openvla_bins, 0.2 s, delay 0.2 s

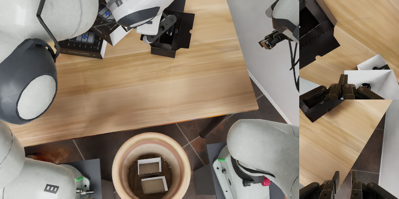R 374 -189 902, -20 9 98, 75 -63 21, 26. L -62 -265 988, -32 5 95, -69 67 -27, 3. Camera 1013, 0 -31 -95

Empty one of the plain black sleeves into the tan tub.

128 128 128 128 128 128 77 155 160 114 128 144 174 0
